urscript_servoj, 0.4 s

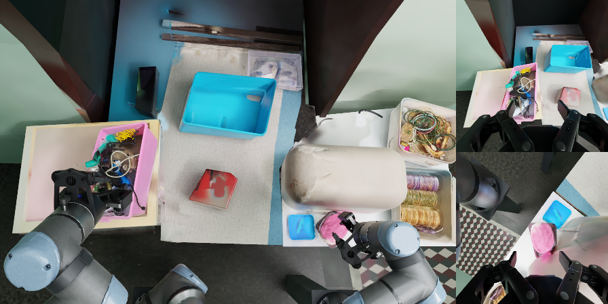R joints -61 -53 -139 -78 88 -98, 267 -319 159, 1 -2 -100, 81 59 0, 88. L joints -45 -52 -110 -86 70 42, 373 355 428, 50 0 -87, -3 -100 -1, 88. Camera 273 63 1207, 23 0 -97, 1 -100 0
servoj([-1.0732, -0.9219, -2.4247, -1.3620, 1.5429, -1.7121]) # right
rq_move(0) # right
servoj([-0.7917, -0.9080, -1.9204, -1.4964, 1.2149, 0.7354]) # left
rq_move(0) # left

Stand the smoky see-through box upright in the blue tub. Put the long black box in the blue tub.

servoj([-1.0549, -0.9181, -2.4740, -1.3602, 1.5582, -1.9245]) # right
